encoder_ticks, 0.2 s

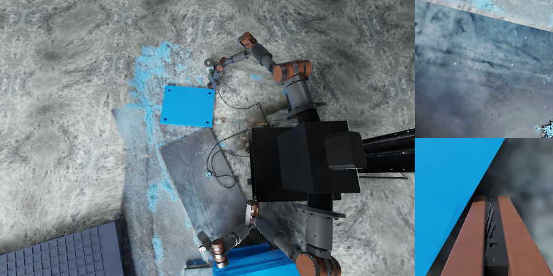R joints -87 30 48 -50 103 32 -52, 382 -729 26, 22 5 -97, 41 -91 4, 0. L joints -115 -107 75 -120 23 121 -24, 467 440 360, 29 -1 -96, 58 -80 19, 72. Camera 444 62 1497, -1 -21 -98, -100 3 0
1054,2385,2590,1484,3225,2415,1457,0,743,835,2902,686,2304,3421,1770,72

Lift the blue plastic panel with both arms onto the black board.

1040,2387,2607,1487,3256,2421,1420,0,743,835,2902,686,2304,3421,1770,71
